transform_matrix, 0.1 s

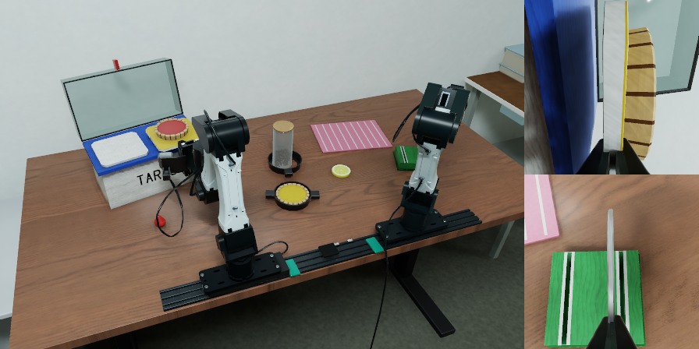R 258 -466 135, 64 -29 -72, -42 -91 -1, 3. L 408 301 175, 98 19 1, -1 0 100, 8. Camera -728 453 922, 75 -27 -61, -33 -94 0
right matrix: 0.649 -0.417 0.637 0.258 -0.304 -0.909 -0.285 -0.466 0.698 -0.009 -0.716 0.135; gripper: 0.003
left matrix: -0.188 -0.012 0.982 0.408 0.982 -0.005 0.188 0.301 0.003 1.000 0.012 0.175; gripper: 0.008

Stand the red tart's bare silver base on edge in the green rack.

right matrix: 0.645 -0.418 0.639 0.257 -0.297 -0.908 -0.295 -0.467 0.704 0.000 -0.710 0.137; gripper: 0.000
left matrix: -0.192 -0.007 0.981 0.408 0.981 0.000 0.192 0.302 -0.002 1.000 0.007 0.171; gripper: 0.000
